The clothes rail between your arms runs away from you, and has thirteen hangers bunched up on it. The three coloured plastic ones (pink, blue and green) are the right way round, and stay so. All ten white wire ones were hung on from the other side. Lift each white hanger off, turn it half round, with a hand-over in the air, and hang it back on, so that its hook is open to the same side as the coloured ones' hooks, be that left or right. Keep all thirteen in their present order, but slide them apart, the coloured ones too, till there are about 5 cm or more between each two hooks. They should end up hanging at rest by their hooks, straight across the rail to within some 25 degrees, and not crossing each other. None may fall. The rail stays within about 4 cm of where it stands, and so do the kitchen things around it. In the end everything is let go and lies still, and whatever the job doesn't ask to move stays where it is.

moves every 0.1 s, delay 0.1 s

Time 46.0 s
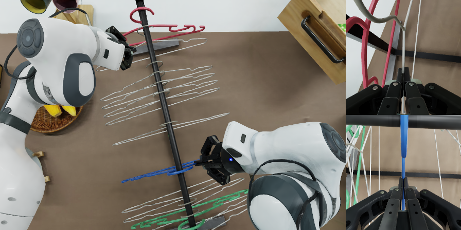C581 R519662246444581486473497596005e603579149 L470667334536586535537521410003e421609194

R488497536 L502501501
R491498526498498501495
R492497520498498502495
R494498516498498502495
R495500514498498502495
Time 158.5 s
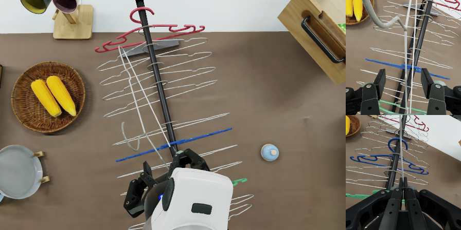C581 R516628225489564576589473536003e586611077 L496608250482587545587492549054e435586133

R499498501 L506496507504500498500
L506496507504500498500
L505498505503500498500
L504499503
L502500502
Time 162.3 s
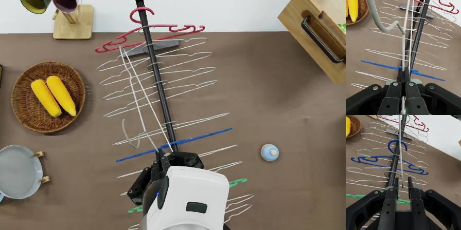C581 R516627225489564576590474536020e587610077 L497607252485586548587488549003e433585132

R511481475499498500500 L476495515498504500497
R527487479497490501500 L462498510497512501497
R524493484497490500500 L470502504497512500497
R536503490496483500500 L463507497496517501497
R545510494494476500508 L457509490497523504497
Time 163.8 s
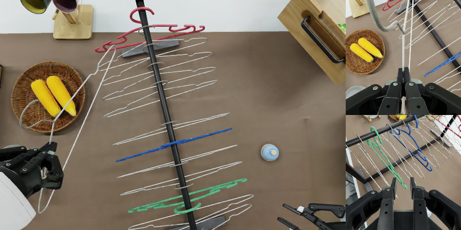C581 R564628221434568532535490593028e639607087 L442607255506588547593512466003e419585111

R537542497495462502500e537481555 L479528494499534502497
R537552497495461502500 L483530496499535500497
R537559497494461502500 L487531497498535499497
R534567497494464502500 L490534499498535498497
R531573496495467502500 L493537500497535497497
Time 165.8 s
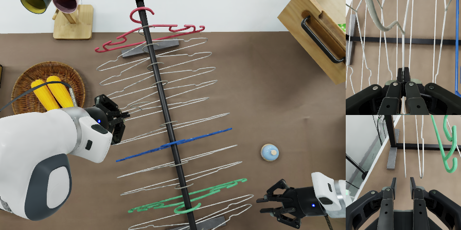C581 R569681211429566476470501595028e654597121 L470653279537589529532517407003e413582146

R482512494501498503500 L521512500496498499497
R482512493501497503500 L515509498496498499497
R482512493501497503500 L513509497496498499497
R486509494501498502500 L513509496496499499497
R489507496501498502500 L513509496496499500497
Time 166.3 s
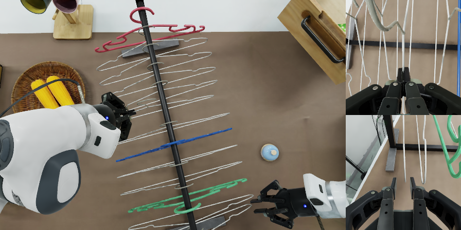C581 R566684210429566476469501595028e654597122 L473654280537588529532517407003e414583149

R491505496501498503500 L512509497497499500497
R491504497501498503500 L509506498
R491503496501498503500 L504503499
R492504496501498503500
R493504497 L498499500
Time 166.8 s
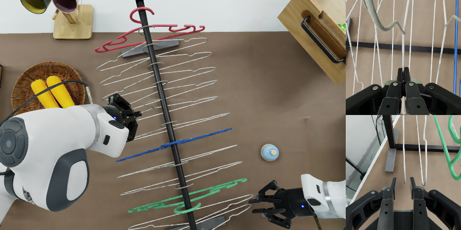C581 R565685210428565476469500595028e654597123 L477657280538589526533514407003e415583150

R496503498 L498499499
R498501499 L498500498
L498500498
L498500498
L498500498
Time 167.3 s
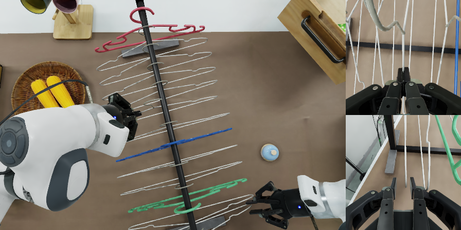C581 R563686209428564476468500595028e654596124 L477657280537589527533514407003e415583150

L498500498
L498500498
L498500498
R500499500500500500472 L505502500499500498497
R500499500500500500472 L511504501500501496497
R500499500500500500473 L516507503500501496497
R500499500500500500488 L521510504500501496497
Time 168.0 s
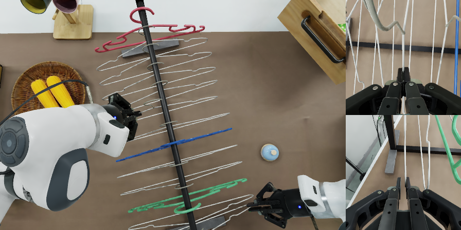C581 R563686209427564476468500595008e654596124 L477657280537589526533514407003e415583151

L522514506500501496497
L521516508501500496497
L518516509501500496497
L515516508502500496497
R501495501 L512515507502500496497
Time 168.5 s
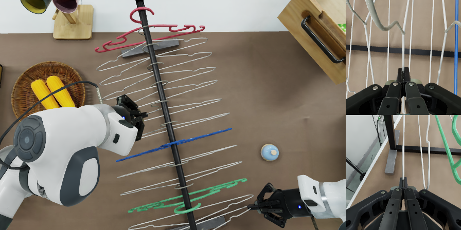C581 R563686209427564476468500595003e654596124 L481662280538589525532512406003e416584153

R502490501 L511515506502500497497
R502486501 L509511504502500497497
R503483500 L508508503502500497497
R504481498 L507504502502500497497
R505481497 L506503502502500497497
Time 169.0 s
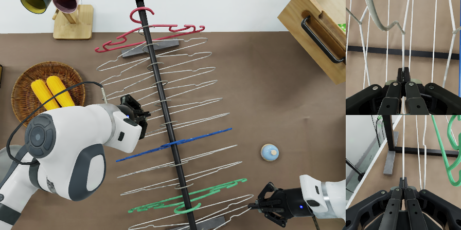C581 R563683210427564477468497595003e655597123 L483666281538589525533512406003e417585156

R506485496497500499497 L506502502502500497497
R506490496497500498497 L506502502502500497497
R505494495497500498497 L505503501502501498497
R504496495497500498497 L504502501
R504496495497500498497 L502502501
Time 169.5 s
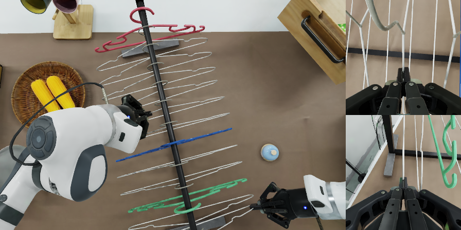C581 R563680211426564477468497595003e655598121 L484666281540588526534512407003e417585156

R505496495497500498497
R504497497
R504498498
R502500499
hold
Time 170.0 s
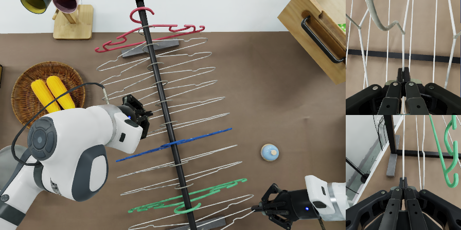C581 R564679209427564475468500595003e654598121 L484666282541587527533513407003e417585156

hold
hold
hold
hold
hold
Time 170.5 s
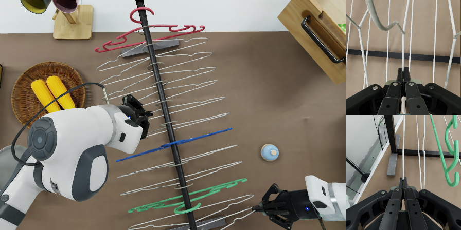C581 R564679209428564475468500595003e654598120 L484666282541587527533513407003e417585156

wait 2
R503498504 L500500500500500500514
R507495507501499500497 L500500500500500500514
R514490509 L500500500500500500514
R520487511
R529485512 L497492498
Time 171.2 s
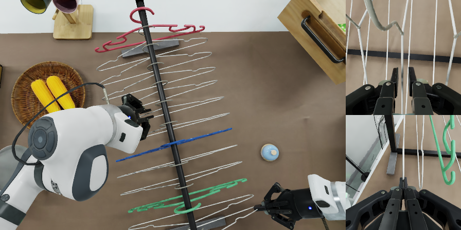C581 R566677211428565475467499594003e654598120 L484667282540588526533513406017e417585156

R535483513 L494486496
R545481516 L489475493
R552479519500499502497 L484465490
R564476523 L476454484
R572474527 L470446480
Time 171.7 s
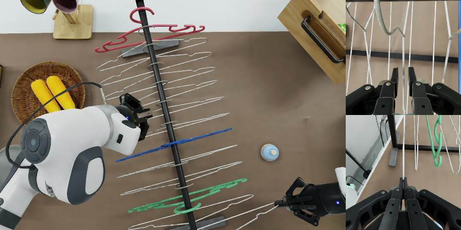C581 R581670216428565475468500595003e655599119 L483662281541587527533514407017e416584153

R577473530 L465437473498495500500
R578472532 L462432467497490499500
R574465526501498500497 L461431461496481498500
R570457520501499499497 L461434457496474497500
R556445516501502499497 L462442456496470497537
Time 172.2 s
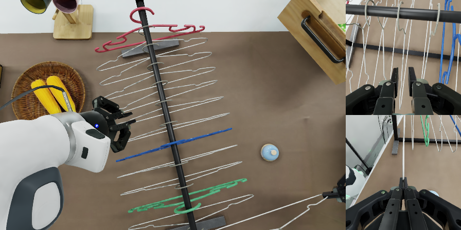C581 R613657224426563476470501595003e657599123 L473635272541585532545511411017e412582137

R544435514502506499497 L464452456495468497537
R516438534501511499497 L468460458495466497535
R492442554500516499497 L472465461495466497522
R471452568499520499497 L476468464495465497510
R458460579499523498497 L479469467495465496500
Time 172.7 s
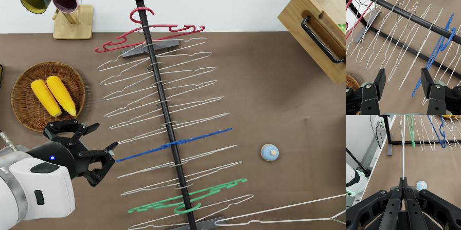C581 R622637233423563487483499598003e656598124 L466618260535584542573504431054e409583120

R445471564500527498497 L487471470495464496500
R438478546500530498497 L494472473496464497500
R428488520502532499497 L505473477496464497500
R423497502503533501497 L514471481496464497500
R418504490505532503497 L523471485496464496500
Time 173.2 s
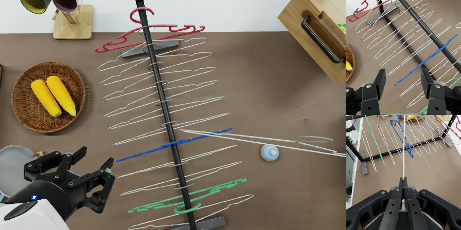C581 R600624251426565513517499599003e646592123 L467607250523584549594494465054e414586109

R416506483507531504497 L528471488496464496500
R415507478508529504497 L534471490496464496500
R417509475508528504497 L538471493496464495500
R420511472508528503497 L542470496496464495500
R424513472507528502497 L545470498497464494500
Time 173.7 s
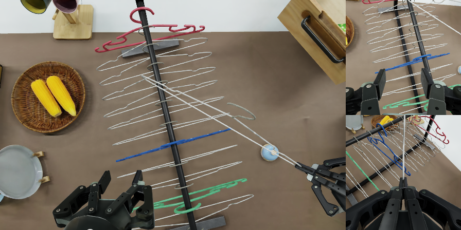C581 R566623245436563544551493586003e636594102 L483599242508585552599488505054e422586111

R428513472506528501497 L542471501497467494500
R431513474506528500497 L539471503497470494500
R433512476506527499497 L522485512498479495500
R434510477506527499497 L507498521499487494500
R441508480506525499497 L494510526499492495500
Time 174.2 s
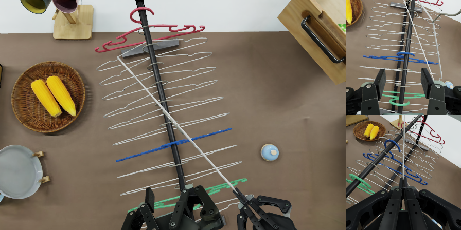C581 R533625231454560566575487565003e620599088 L500595240494586550592485536053e428584126

R448504483506522499497 L490518526500493497500
R463499490505517499497 L492518523502494499500
R476497494503512499497 L493518519503495500500
R490495499501508499497 L492515517503495500500
R498495503501505500497 L491514517504495500500
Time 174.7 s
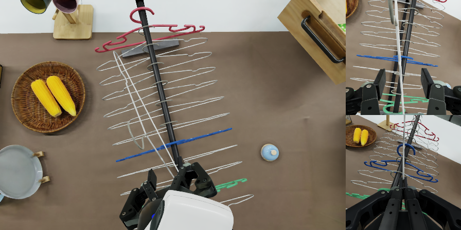C581 R514629223471557577587482546003e599607078 L500602246496588546591483539053e427584132

R502496505 L490512517504495500500
R503497505 L490511517504495501500
R502498505 L490506513504495501500
R502498505 L491501511504495501500
R502498504 L492497509504495500500
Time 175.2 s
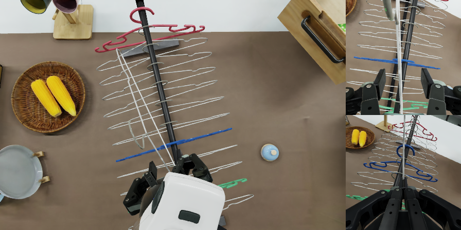C581 R514628223473556578588483543003e597608077 L500608249496589546590484539053e427583132

R501499503 L492495509504495500500
L492495508504496500500
L492495508504496500500
L492496507503496501500
L494497504503497501500
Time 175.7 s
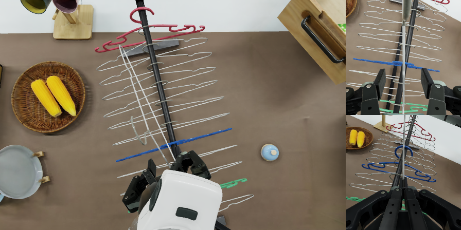C581 R514627224474556579589482542003e596608077 L499608251495588548590483541053e427583132

L497498501
hold
hold
hold
hold
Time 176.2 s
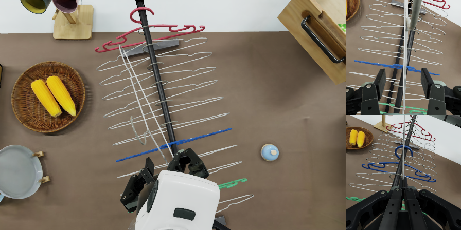C581 R514627224474556579589482542003e596608077 L498607251494587549589482542053e427584131

hold
hold
hold
hold
L501500501499501500476
L503500502498502501476
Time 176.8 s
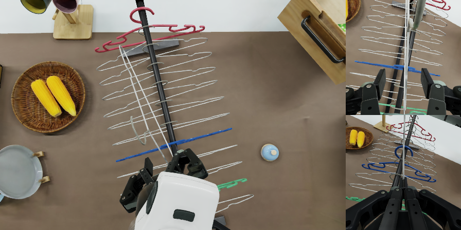C581 R514627224474556579589482542003e596608077 L497607251493586550589482543053e427584131

L503500502498502501460
L503501502498502501464
L504500501498502500470
L504500500498502500483
L504499500
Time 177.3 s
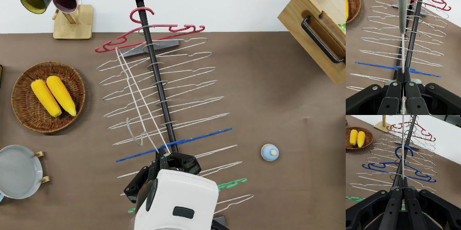C581 R514627224474556579589482542003e596608077 L497608252493586550589483542004e427584132

L504499500
L504499500
L504499499
L503498499
L502498498
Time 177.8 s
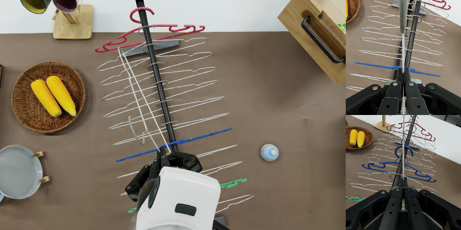C581 R514627224474556579589482542003e596608077 L498608252493587549589484542003e427583133

L502498498
R500501500499499500517 L501499498
R500501500499499500517 L501499498
R499502500499499500517 L500500498
R499502500499499500505 L498501499
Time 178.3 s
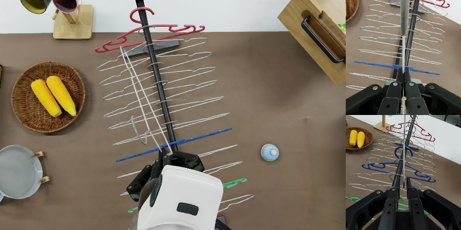C581 R514627224474556579589482542020e596608077 L499607252494587549590483541003e426583134

L497501500
L497501500
L497501500
L497501500
L497501500
L498501500
